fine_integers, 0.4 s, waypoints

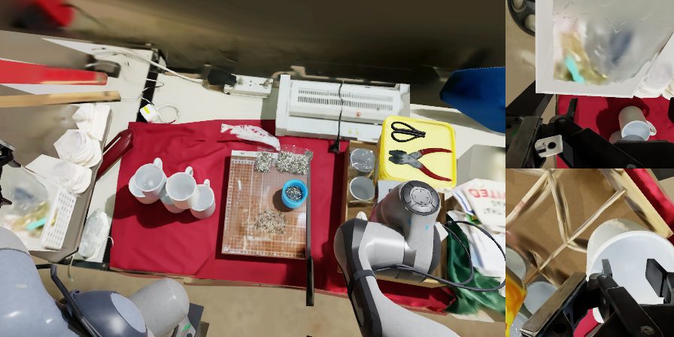R 345 -239 208, 1 -3 -100, -82 58 -2, 41. L 219 622 350, 0 0 -100, 97 25 0, 88. Camera 70 6 1212, 35 9 -93, 25 -97 0
34530,-23876,20819,14412,-27814,498,4134,21897,62177,34960,19260,24817,-46,8800

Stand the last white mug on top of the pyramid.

34322,-15937,22726,14133,-28088,15,6361,21863,62136,34979,19316,24758,14,8800
